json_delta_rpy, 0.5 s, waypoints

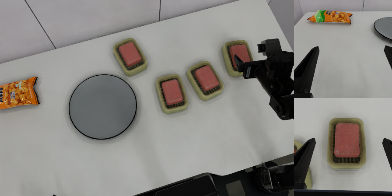R 372 -372 115, 85 -12 -52, -14 -99 0, 96. L 125 347 116, 100 2 -3, 2 -100 3, 96. Camera 75 59 905, 31 -9 -95, -28 -96 0

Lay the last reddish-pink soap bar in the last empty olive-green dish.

{"done": true}
